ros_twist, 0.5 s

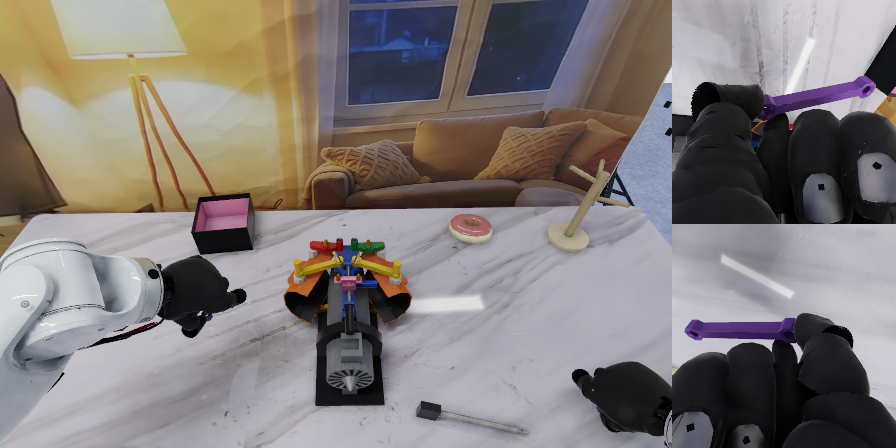R 329 -412 70, 2 -1 -100, -99 11 -2, 12, tips -50 -118 188, -39 -137 194, -50 -116 104, -25 -109 113, -14 -106 108. L 421 189 180, 0 -1 -100, 89 -46 1, 12, tips -15 125 205, -5 134 201, -23 116 122, -2 109 119, 11 106 111. Camera 88 -19 703, 71 2 -70, 1 -100 -2

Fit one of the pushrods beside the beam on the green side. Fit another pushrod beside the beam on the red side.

right_twist: {linear: {x: 0.000, y: 0.000, z: 0.000}, angular: {x: 0.00, y: 0.00, z: 0.00}}
right_gripper: {position: 0.000}
right_thumb: {thumb_x: 0.000, thumb_y: 0.000, thumb_z: 0.000}
right_index: {index_x: 0.000, index_y: 0.000, index_z: 0.000}
right_middle: {middle_x: 0.000, middle_y: 0.000, middle_z: 0.000}
right_ring: {ring_x: 0.000, ring_y: 0.000, ring_z: 0.000}
right_little: {little_x: 0.000, little_y: 0.000, little_z: 0.000}
left_twist: {linear: {x: 0.039, y: -0.105, z: 0.022}, angular: {x: 0.01, y: 0.02, z: -0.12}}
left_gripper: {position: 0.000}
left_thumb: {thumb_x: 0.000, thumb_y: 0.000, thumb_z: 0.000}
left_index: {index_x: 0.000, index_y: 0.000, index_z: 0.000}
left_middle: {middle_x: 0.000, middle_y: 0.000, middle_z: 0.000}
left_ring: {ring_x: 0.000, ring_y: 0.000, ring_z: 0.000}
left_little: {little_x: 0.000, little_y: 0.000, little_z: 0.000}
